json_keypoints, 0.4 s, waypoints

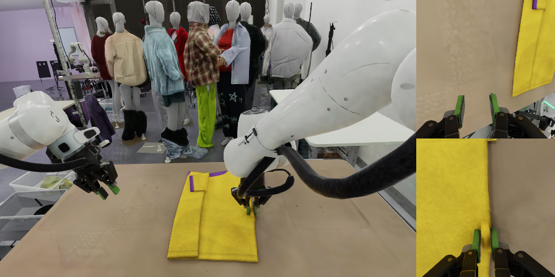R 472 -153 17, 0 0 -100, -2 -100 0, 12. L 446 291 125, -1 -42 -91, -3 -91 42, 35. Camera -129 -52 567, 91 4 -42, 2 -100 -6
{"right": {"points": [471.4, -153.0, 136.9, 472.0, -137.0, 16.9, 471.2, -169.1, 16.9]}, "left": {"points": [447.6, 341.7, 234.0, 445.6, 265.9, 136.9, 447.2, 316.1, 113.5]}}

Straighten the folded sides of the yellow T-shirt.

{"right": {"points": [471.5, -149.4, 159.7, 472.0, -139.5, 39.7, 471.5, -159.5, 39.7]}, "left": {"points": [447.4, 341.5, 233.8, 445.4, 265.8, 136.8, 447.0, 315.7, 113.4]}}
